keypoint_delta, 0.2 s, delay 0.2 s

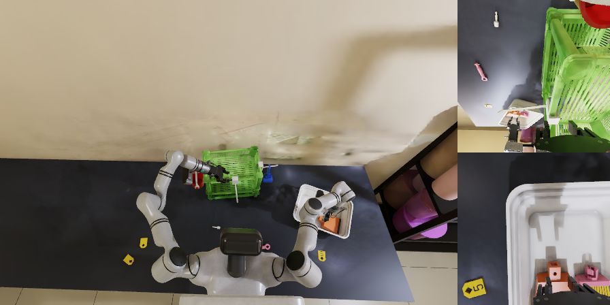R 532 1339 436, 3 100 -1, 39 0 92, 35. L -20 1097 566, 71 70 6, -9 0 100, 39. Camera 1422, -1 84 54, 100 1 0

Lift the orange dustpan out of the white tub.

R500521500496500490504500510 L500500500500500504500500495
